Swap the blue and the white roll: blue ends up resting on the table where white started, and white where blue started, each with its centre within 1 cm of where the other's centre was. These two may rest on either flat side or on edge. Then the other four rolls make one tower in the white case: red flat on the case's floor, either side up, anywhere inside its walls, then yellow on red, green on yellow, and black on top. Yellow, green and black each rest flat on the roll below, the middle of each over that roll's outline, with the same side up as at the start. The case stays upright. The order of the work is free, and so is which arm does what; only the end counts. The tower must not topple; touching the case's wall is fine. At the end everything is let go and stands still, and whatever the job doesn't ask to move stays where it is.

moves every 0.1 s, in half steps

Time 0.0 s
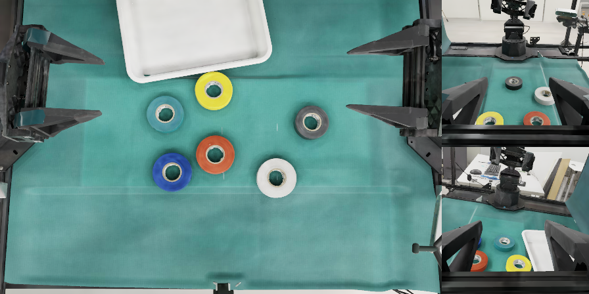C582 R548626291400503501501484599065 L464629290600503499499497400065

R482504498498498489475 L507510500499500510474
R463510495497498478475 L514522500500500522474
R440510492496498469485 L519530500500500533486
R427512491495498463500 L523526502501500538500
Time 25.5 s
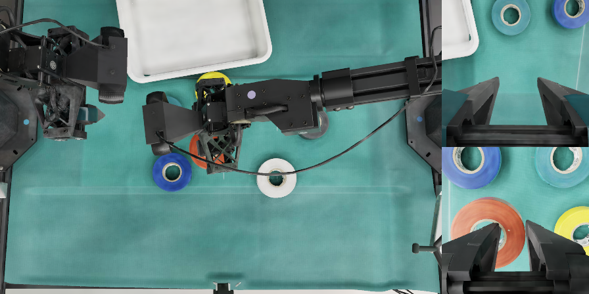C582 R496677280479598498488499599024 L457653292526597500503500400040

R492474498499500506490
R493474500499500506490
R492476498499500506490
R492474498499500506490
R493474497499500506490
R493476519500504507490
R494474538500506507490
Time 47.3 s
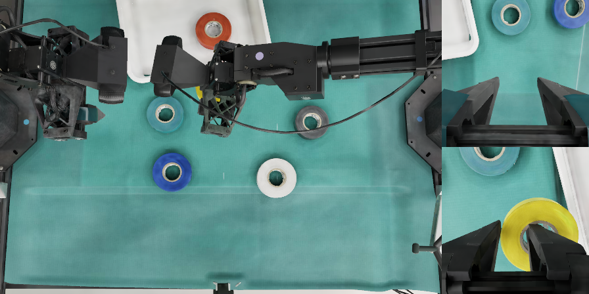C582 R499677299479598505519499598025 L457653292526597500503500400040

R485480591502530506490 L512508500
R488486591502530503490 L527516497
R486492588502530503490 L546532494
R486492584501530504490 L558538490
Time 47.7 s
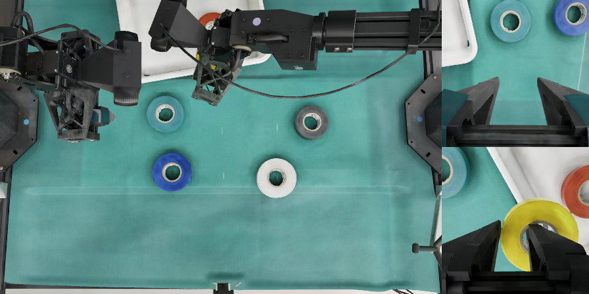C582 R498676313479597509536499593025 L461657291525597500503499400040

R489498586499532503490 L562540488
R488498587501532504490 L562546488
R488504587502530503490 L557550489
R487510583502528503490 L554552488
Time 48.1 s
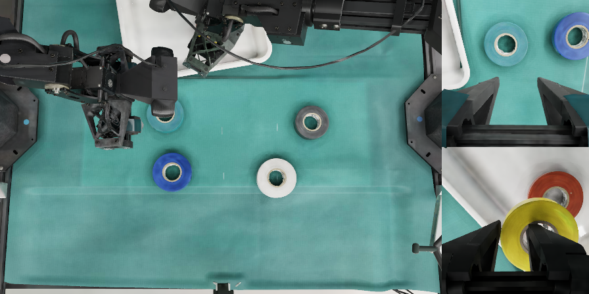C582 R497679326482597513552499585025 L471666290525597500504499400040

R491522570502526503490 L544556490
R490528554501522504490 L535552491
R490522540502514506490 L523544492
R489516527503508505490 L513538494
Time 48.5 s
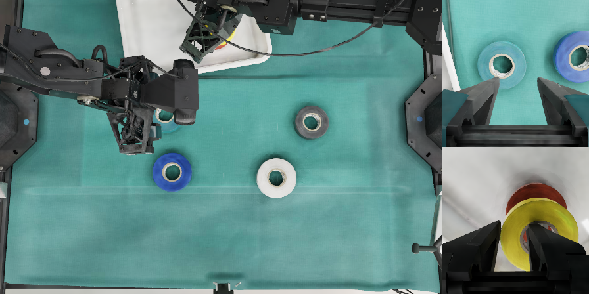C582 R496685333483597515561499579025 L477674289526596500504499400040

R491514515503504505490 L504538495
R494510513 L498536497
R497510509 L495532496
R498510511 L496528498
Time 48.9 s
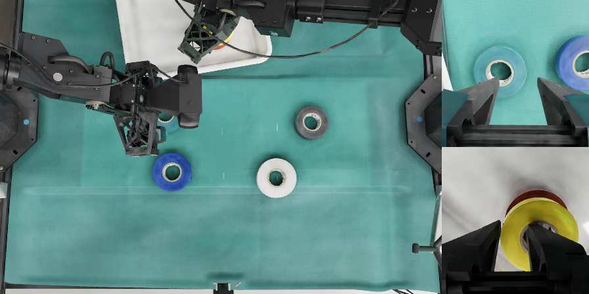C582 R495688334482597516562499578025 L478679289527596500504500400040

R498506508 L494520494
R498506508 L495516496
R501512509 L493518497
R502512511 L493522497
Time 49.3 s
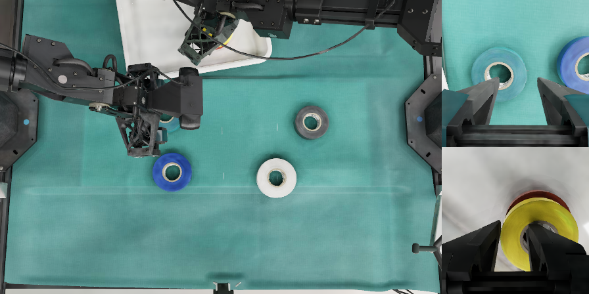C582 R495690334482597516562499579025 L478682289527596501504500400040

R499510510 L492522496
R500506507 L491518497
R498498508 L493510497
R501498509 L492506496
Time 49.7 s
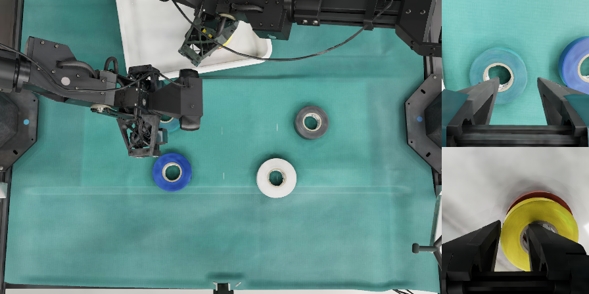C582 R495691334482597516562499578025 L478683289527596501504500400040

R501500509 L495504496
R501500509 L493504497
R502500511 L495504496
R502500511 L495504496
R500500507 L493506497
R502502506 L495504496
R498498508 L492504496
R501500509 L494504494
R499498506 L493504497
R503500508 L495504496
R503500508 L495504496
R501500509 L492506496
R501500509 L492506496
R500498507 L495504496
R500498507500502500516 L496520498
R502500511500502500516 L499540496
R500498507500500500512 L496540498
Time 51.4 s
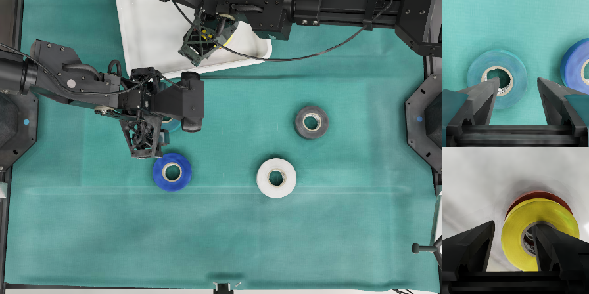C582 R495691334482597516562499578038 L478687289527596501504500400040

R500500507 L495532496
R500498507 L493524497
R501496509 L493522497
R496480512 L493520497
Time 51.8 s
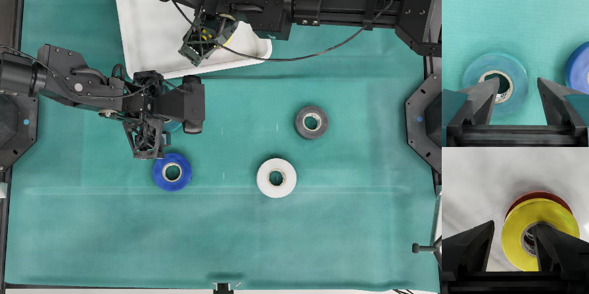C582 R495691334482597516562499578039 L479691289527596501504500400040

R489462509 L492520496
R490436511 L491520497
R490416511 L491518497
R510412501501494504500 L491518497
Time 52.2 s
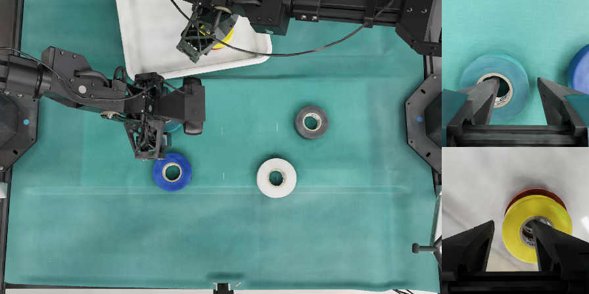C582 R496685334485598515562498579039 L479693289527596501504500400040

R525410486503488508500 L492514496
R542428473503484508500 L489512498
R556450461501482504500 L492506498
R559466452501478504500 L491506497
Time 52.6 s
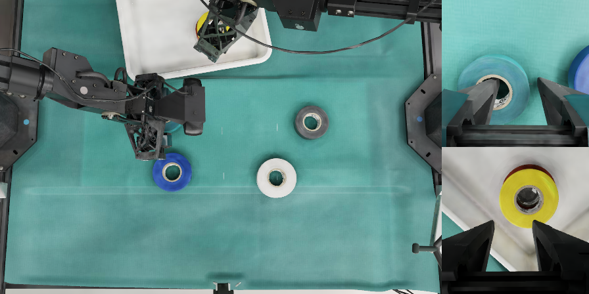C582 R504677330482597514555498584039 L479694289527596501504500400040

R560474446501476504500 L492506498
R562478445501474504500 L491506497
R563482447501474504500 L491506497
R561486448501474504500 L491506497
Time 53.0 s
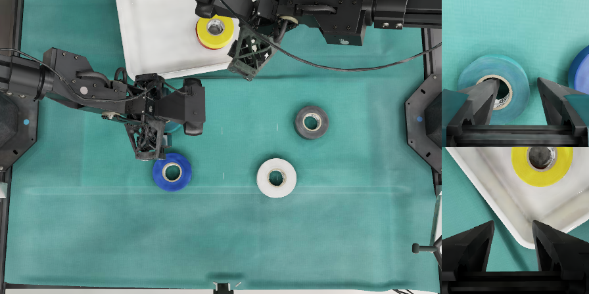C582 R516675321480597511542499591039 L479694289527596501504500400040

R560486449501474504500 L492506498
R561490448499474503500 L491506497
R562492445499474503500 L493504497
R563494447498474501500 L491506497
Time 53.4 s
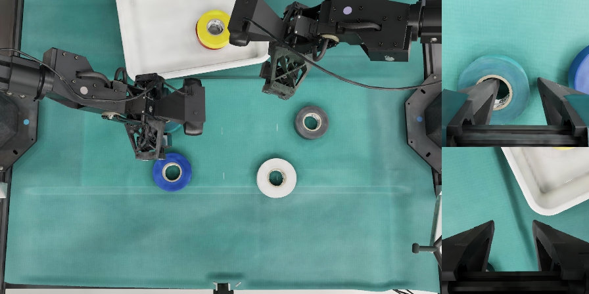C582 R527674312477597508528499596039 L479694289527596501504500400040

R563494447498472501500 L492504498
R561496448500474500500 L492504496
R563502447500476500500 L491506497
R560504449499478503500 L492506498
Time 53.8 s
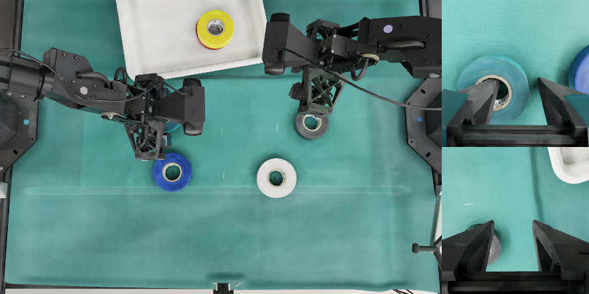C582 R539673303476597504513499599039 L478694289527596501504500400040

R556510454498480501500 L492504498
R541510464500486500500 L493504497
R528514474500488500500 L493504497
R523524480499490498500 L495504496
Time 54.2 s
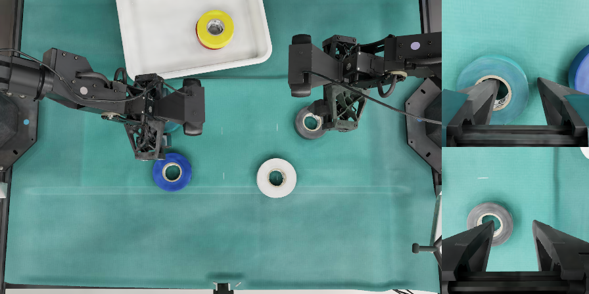C582 R546675298475597502505499600039 L478694289527596501504500400040

R518526483499492498500 L494502499
R515522486 L493502497
R511516488500494500500 L493504497
R505516489 L493504497
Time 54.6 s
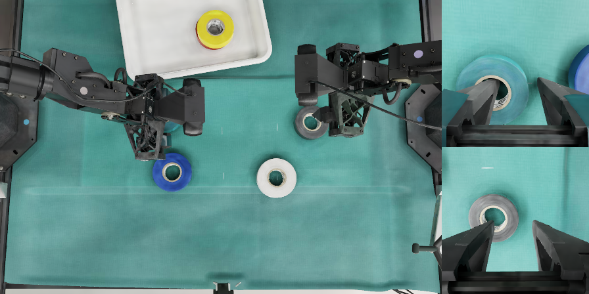C582 R548678296475597502503499600039 L478694289527596501504500400040

R501518494 L493504497
R499522496 L492504498
R498524497 L493504497
R502522496 L494504499
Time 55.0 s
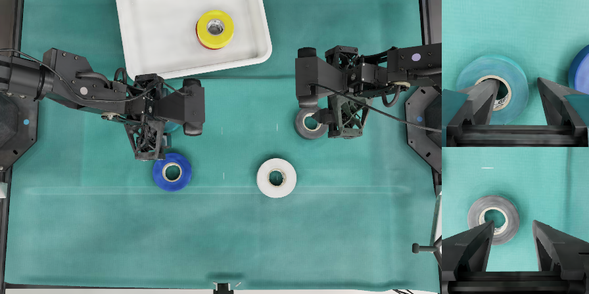C582 R548680296474597501502499600039 L478694289527596501504500400040

R499514496 L492504498
R501512497 L492504498
R501510497 L494504499
R501508497 L492504498
R502510496 L493502497
R502510496 L493504497
R502510496 L493504497
R501508497 L493504497
R501508497 L493504497
R501508497 L494504499
R501508497 L494504499
R502510496 L494502499
R502508496 L494502499
R499508496 L493502497
R502510496 L493504497
R499508496 L492504498
R502510496 L493504497
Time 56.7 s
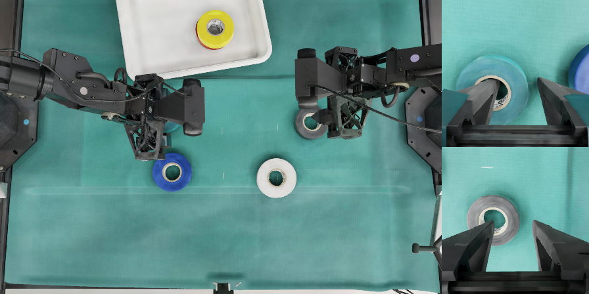C582 R548681296474597501502499600039 L478694289527596501504500400040

R499528496 L492504498501500502469
R498546494 L493504497501500502469
R500546493 L493504497501500502482
R498534494 L494502499501500502487
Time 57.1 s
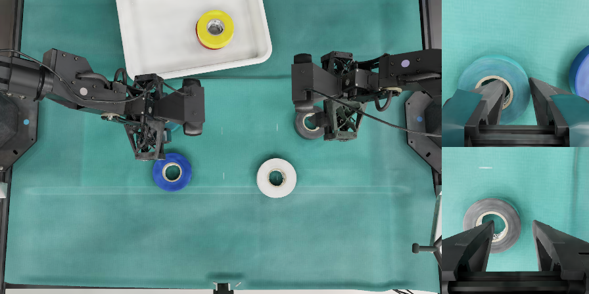C582 R548685296474597501502499600039 L478694289527596501504500400023

R502530496 L494502499501502502487
R502528496 L495502496501502502487
R502526496 L499488498
R505526497 L503474498
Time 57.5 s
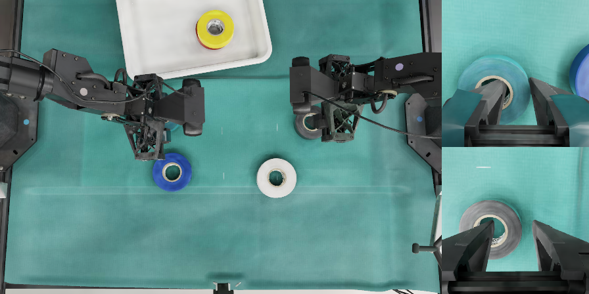C582 R548689296474597501502499600039 L477694289525597502504500400023

R502522496 L507452496
R502520496 L511440495
R505518497 L511440495498502494490
R505514497 L509446496498502494490
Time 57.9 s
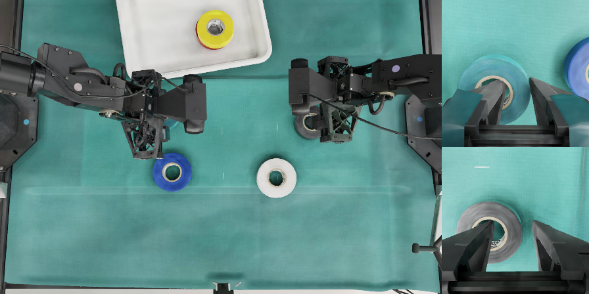C582 R548690296474596501502499600039 L477688289523597501505500400023

R503514498 L508452497498502494490
R502514496 L508456497
R503514498 L511460498501502494490
R502510496 L509464499
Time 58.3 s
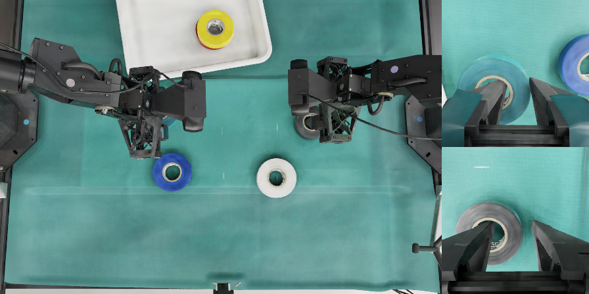C582 R548691296474596501502499600039 L477683289523597501504500400023

R503512498 L510470501501502494490
R505512497 L511468498500502493490
R502510496 L511468498500500493490
R504508495 L509464499500500493490
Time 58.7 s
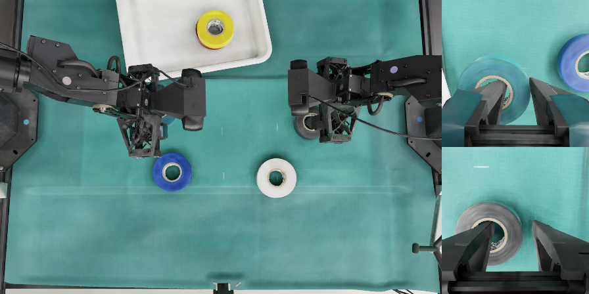C582 R548691296474597501502499600039 L477681289523597501504500400023

R502508496 L509470499
R503508498 L509476499
R502508496 L511482498
R503510498 L511480498
R501506497 L511482498
R503508498 L509482499
R502510496 L509482499
R502508496 L511480498
R502508496 L509482499
R502508496 L509482499
R502508496 L511482498
R504508495 L509482499
R502510496 L509482499
R505510497 L509484499
R505510497 L509482496
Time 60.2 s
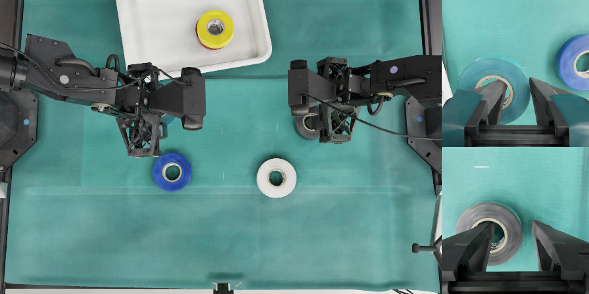C582 R548691296474596501502499600039 L478680289524597501504500400023

R505510497499498496469 L516480513
R503508498499498496469 L525480531
R505510497499498496481 L538480554499498496490
R504510495499498496488 L541484569501494497490
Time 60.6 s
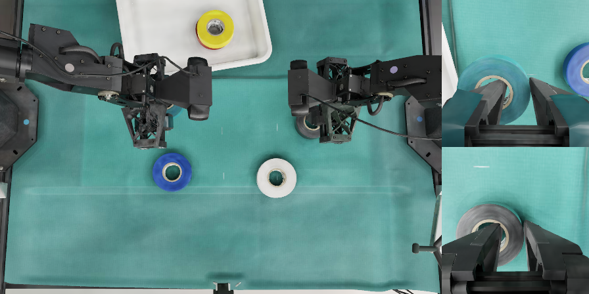C582 R548691296474597501502499600021 L481678294525597501504500400023

R504510495499498496488 L543486577501494497490
R502508496499498496488 L544484574501494497490
R498494497 L544486574501494497490
R493480497 L543484572
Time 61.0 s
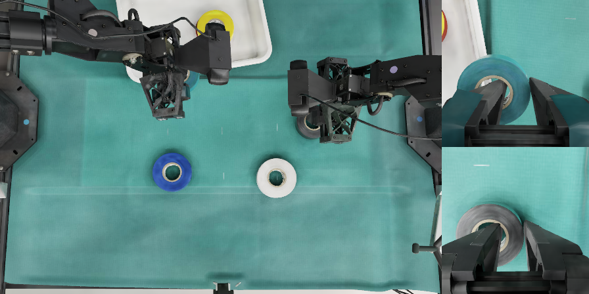C582 R548691295476597501502499600021 L488678306525597502507500400023

R491458497 L544484574501494497490
R489442498 L547484575499494496490
R489438498 L544484579499494496490
R491438497 L540486576501494497490
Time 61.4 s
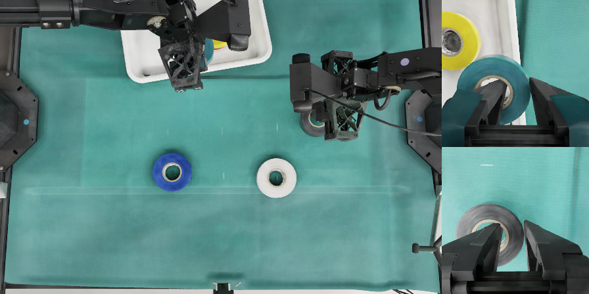C582 R548683295477597501501499600021 L495677318525597502510499400023

R489450498 L543486577501494497490
R489462498 L545490576
R489476498 L539504567501496497490
R491486497 L533512557501496494490
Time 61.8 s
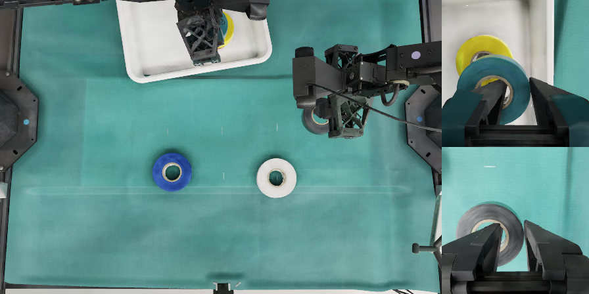C582 R548678296477597501501499600020 L501679330524597502512499401022

R492492498 L526510543501496494490
R489492498 L518510524
R489494498 L512512514
R488492496 L508510509
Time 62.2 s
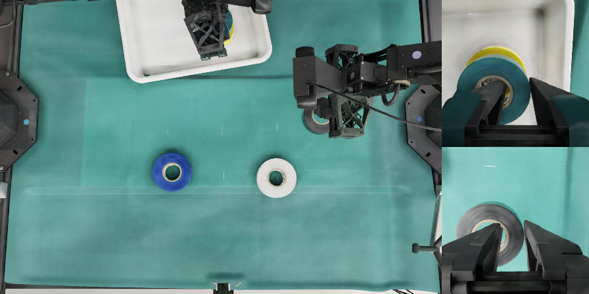C582 R548677296477597501501499600020 L503684333525597503514499401022

R489494498 L506508506
R491494497 L502506506
R489494498 L498508504
R489494498 L499508503
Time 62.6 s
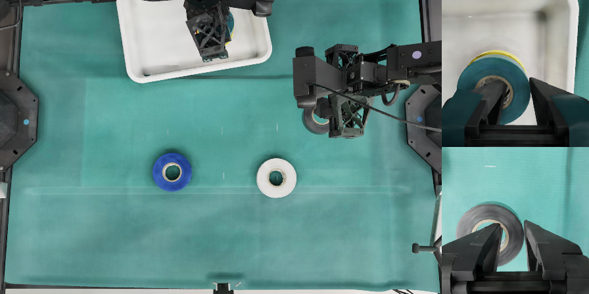C582 R548677296477597501501499600020 L504686334525597503514499401022

R490494499 L496510505
R492496498 L498510504
R489494498 L498502504
R489494498 L497500502
